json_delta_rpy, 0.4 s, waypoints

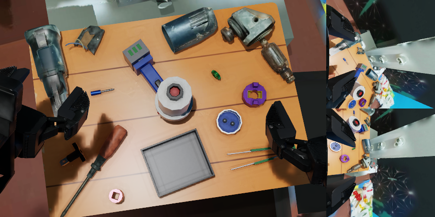R 379 -189 266, 82 19 -54, 23 -97 1, 82. L 383 220 259, 76 -20 -61, -27 -96 -2, 82. Camera 192 28 1016, 19 1 -98, 7 -100 0

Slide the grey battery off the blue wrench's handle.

{"right": {"position": {"x": -9.2, "y": 145.4, "z": -85.8}, "rotation": {"roll": 1.0, "pitch": -1.6, "yaw": 19.8}}, "left": {"position": {"x": 31.1, "y": -25.0, "z": -25.4}, "rotation": {"roll": 2.8, "pitch": 10.3, "yaw": -25.6}}}
